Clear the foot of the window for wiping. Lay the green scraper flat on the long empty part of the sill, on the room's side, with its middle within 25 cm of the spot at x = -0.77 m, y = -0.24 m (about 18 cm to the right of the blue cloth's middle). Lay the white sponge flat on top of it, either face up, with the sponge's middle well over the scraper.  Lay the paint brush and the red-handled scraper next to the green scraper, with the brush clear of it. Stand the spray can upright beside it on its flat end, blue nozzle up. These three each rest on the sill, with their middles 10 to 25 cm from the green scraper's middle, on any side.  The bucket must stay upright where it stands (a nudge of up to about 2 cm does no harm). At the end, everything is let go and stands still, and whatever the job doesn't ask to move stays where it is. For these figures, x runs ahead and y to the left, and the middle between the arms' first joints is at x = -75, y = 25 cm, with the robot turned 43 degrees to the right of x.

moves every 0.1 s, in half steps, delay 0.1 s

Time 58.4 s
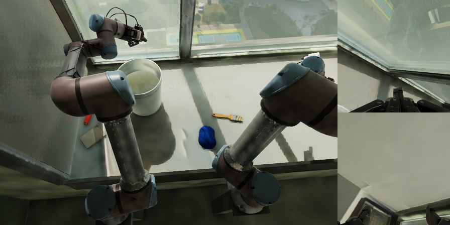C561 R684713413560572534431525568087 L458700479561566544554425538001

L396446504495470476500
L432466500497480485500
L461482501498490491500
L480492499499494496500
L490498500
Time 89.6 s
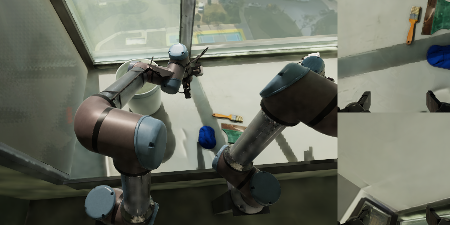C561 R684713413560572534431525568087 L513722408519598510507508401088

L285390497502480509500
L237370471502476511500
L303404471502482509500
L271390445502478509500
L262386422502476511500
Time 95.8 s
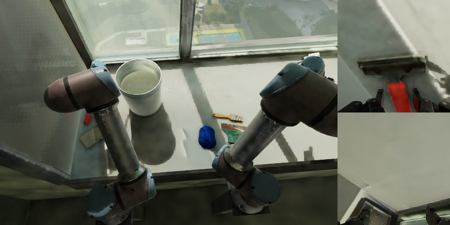C561 R684713413560572534431525568087 L371778410463586464589521460035

L500502498498500500482
L500502498498500500483
L500502498498500500483
L500502498500500500483
hold
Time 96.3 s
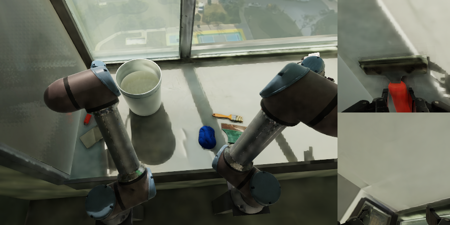C561 R684713413560572534431525568087 L371778410463586464589521460034

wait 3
L500494498
L500488498
L500480498
L500472498
L498462500
L498456501
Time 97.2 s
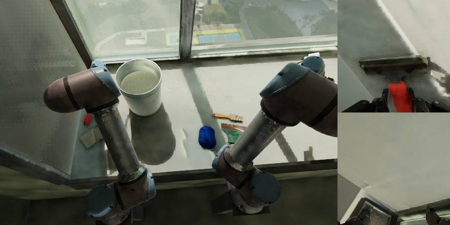C561 R684713413560572534431525568087 L372776410463586464589521460034

L498454501
L500454502
L500464502
L499472504
L499482504
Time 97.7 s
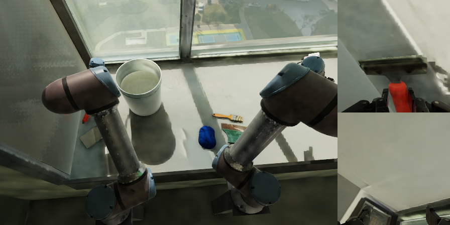C561 R684713413560572534431525568087 L372771409463586464589521460034

L497486503
L497490503
L497490503
L499492504
L499494504
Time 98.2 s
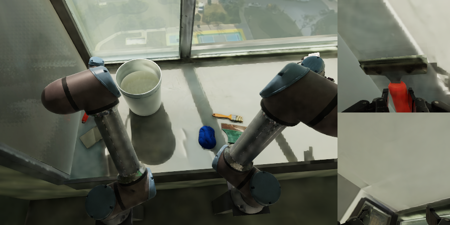C561 R684713413560572534431525568087 L372770410463586464589521460034

hold
hold
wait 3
L505496497500498500490
L516478494501494502490
L534448486503490505490
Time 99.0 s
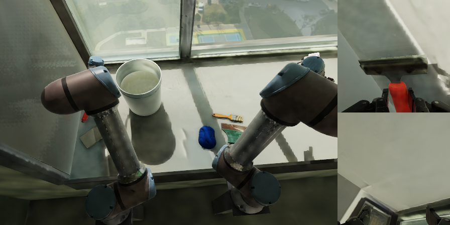C561 R684713413560572534431525568087 L372769410463586464589521460034

L558412475504484507490
L582376460508476510490
L604344443511470513490
L626318421513464515490
L642300398514460518490
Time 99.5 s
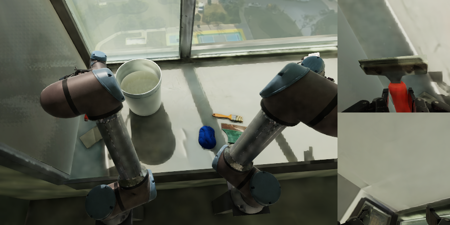C561 R684713413560572534431525568087 L382752405463586463592527471033

L613344414511468513490
L622338394513464515490
L628336370514462518490
L642324339516456520490
L613362365513466515490
